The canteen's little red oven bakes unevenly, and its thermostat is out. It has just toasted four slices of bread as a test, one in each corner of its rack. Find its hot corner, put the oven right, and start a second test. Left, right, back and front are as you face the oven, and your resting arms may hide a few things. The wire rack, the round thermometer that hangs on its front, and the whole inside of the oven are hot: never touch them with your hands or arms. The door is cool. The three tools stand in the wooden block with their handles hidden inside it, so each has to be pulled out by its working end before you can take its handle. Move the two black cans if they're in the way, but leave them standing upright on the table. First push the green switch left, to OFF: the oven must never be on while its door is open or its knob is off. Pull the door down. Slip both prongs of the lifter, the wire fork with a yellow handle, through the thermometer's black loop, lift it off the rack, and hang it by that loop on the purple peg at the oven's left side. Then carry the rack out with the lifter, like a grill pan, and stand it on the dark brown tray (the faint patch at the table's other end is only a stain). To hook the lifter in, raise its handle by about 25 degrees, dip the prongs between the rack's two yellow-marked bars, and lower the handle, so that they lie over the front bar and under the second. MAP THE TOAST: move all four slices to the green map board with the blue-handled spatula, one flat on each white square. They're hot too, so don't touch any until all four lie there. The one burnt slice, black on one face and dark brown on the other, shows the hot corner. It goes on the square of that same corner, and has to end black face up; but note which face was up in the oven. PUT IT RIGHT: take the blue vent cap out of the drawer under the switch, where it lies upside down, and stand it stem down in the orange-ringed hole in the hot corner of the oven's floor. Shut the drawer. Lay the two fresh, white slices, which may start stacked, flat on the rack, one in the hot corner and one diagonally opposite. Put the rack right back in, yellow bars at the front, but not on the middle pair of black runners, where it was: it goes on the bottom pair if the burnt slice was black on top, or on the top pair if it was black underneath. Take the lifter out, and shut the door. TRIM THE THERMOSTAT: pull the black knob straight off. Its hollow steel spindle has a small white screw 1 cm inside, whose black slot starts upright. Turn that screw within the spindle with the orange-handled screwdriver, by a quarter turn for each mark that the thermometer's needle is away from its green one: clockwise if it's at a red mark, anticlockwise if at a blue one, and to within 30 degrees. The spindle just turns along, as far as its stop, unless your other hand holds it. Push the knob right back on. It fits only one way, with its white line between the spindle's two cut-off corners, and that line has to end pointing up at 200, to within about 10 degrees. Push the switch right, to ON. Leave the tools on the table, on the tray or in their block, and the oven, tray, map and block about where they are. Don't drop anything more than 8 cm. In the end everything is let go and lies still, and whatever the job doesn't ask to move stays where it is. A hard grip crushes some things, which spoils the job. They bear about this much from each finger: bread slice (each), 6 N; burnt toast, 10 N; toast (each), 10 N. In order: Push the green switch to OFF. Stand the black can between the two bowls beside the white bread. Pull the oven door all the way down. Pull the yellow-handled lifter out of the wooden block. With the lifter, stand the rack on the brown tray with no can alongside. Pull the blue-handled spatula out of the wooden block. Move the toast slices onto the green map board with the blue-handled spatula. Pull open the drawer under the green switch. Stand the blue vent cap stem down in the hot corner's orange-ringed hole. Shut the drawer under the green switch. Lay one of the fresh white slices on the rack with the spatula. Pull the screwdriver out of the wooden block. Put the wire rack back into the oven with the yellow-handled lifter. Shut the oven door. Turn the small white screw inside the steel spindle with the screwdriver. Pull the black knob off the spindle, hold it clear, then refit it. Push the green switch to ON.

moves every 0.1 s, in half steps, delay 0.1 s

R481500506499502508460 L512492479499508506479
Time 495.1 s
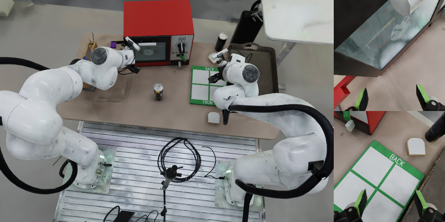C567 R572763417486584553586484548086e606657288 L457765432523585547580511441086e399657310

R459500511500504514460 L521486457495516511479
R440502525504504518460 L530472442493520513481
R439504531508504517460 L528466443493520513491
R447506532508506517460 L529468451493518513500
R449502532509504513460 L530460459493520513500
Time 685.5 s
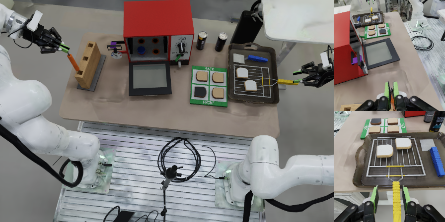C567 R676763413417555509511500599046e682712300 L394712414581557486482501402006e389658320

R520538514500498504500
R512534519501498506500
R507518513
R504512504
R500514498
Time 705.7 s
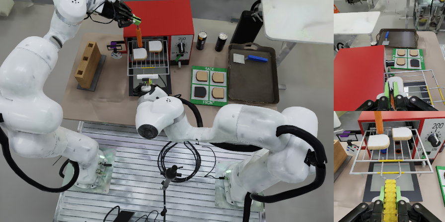C567 R483731384496553585600500505020e593658293 L474694437582557507509500400006e398657315

L500504480
L504500477
L504500477
L503500488
L501500488
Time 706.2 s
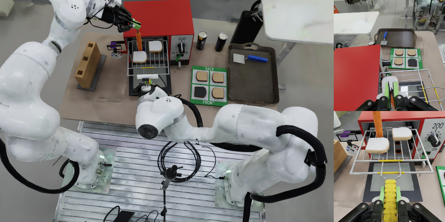C567 R483731384496553585600500505020e593658293 L475694432582557507508500400006e397657311

L501500488
L502502484
L500500486
L500500486
L500500486
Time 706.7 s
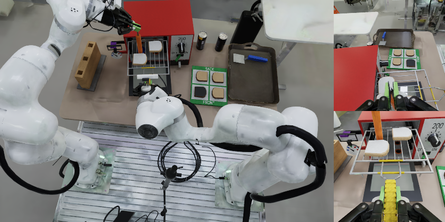C567 R483731384496553585600500505020e593658293 L475694429582557507508500400006e396657308

L501502492
hold
hold
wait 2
L500488504
L501474508
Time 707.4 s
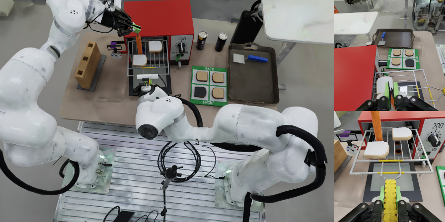C567 R483731384496553585600500505020e593658293 L475694428582557508509500400006e395658307

L490450503
L480438498
L479454496
L463476492
L445490490
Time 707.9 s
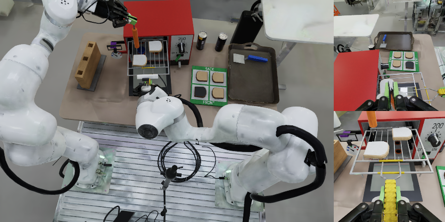C567 R483731384496553585600500505020e593658293 L471683429582557507509500400006e395658306

L432482487
R499502512 L434488483
R499504524 L436500489
R496504535 L426504488
R494504523 L453500489
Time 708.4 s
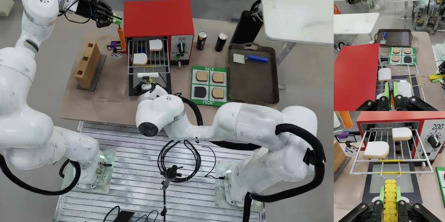C567 R483732388496553585600500504020e593659295 L453681426582557508509500400006e393658303

R496502521 L458500488
R497502525 L449504492
R496504539 L422502486
R495504527 L450498487
R494502521 L461498490
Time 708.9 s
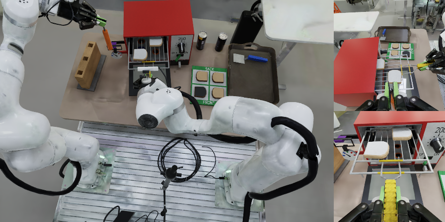C567 R483733395496553584600500504020e591659298 L439681424582557508509500400006e391659301

R496500519 L459502494
R497502527 L443500492
R497504525 L455500491
R496502517 L473500495
R498500514 L477502496
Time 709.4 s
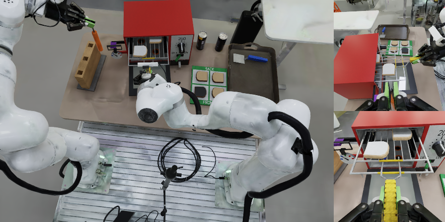C567 R483733400496553585600500504020e589660301 L429681422582557508509500400006e390659301

R498502514 L479500496
R498502514 L481500496
R495502513 L483500496
R495502513 L483500496
R497502512 L484500498
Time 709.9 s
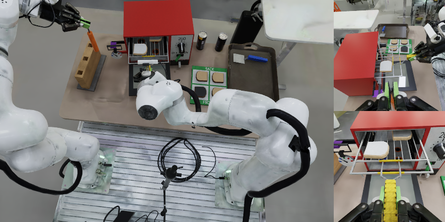C567 R483733403496553585600500504020e588660302 L425681422582557508509500400006e389659301

R497502512 L484500498
R497500506 L490500499
R496500502 L496500498
hold
hold
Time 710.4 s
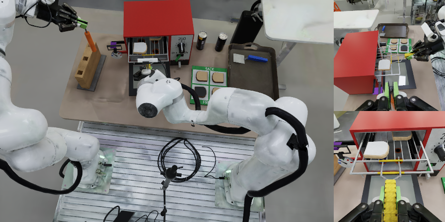C567 R482733404496553585600500505020e587661304 L423681422582557507509500400006e389659301

hold
R497502525502498500490
R497504549
R495506567
R493506567
R493502563502500500490
R495504565
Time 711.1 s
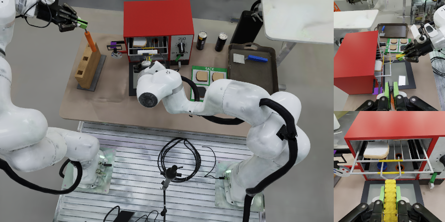C567 R482734419496552585600500505020e584663311 L423681421582557507509500400006e389659301

R495506565504500500490
R493504565
R494502553
R495500545
R496500539
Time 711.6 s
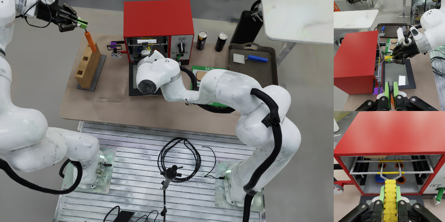C567 R481735434496551586600499505020e579667319 L423681421582557507509500400006e389659301

R496502537
R497504525498500500490
R499504508496500500490
R500498498488500501490
R500492500482500500490
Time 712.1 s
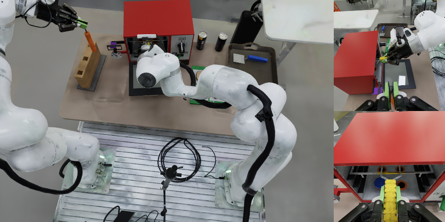C567 R480736439496553585600500505020e578669323 L423681421582557507509500400006e389659301

R500486502478500498490
R500488500478500498490
R500490500480500498490
R500492502482500500490
R500494502482500500490
